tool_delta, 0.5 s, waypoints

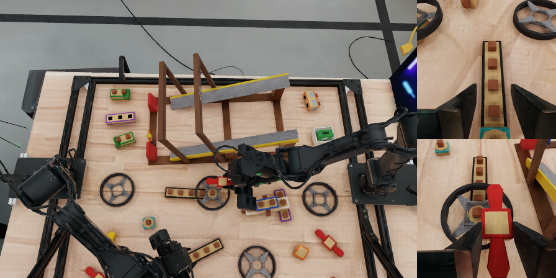R 59 948 276, -70 71 3, 5 1 100, 30. L -46 975 71, 63 71 31, 43 1 -90, 35. Camera 1029, 1 92 40, 100 -1 0

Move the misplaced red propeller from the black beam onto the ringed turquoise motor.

R500500500500500500482 L501500487499500500499
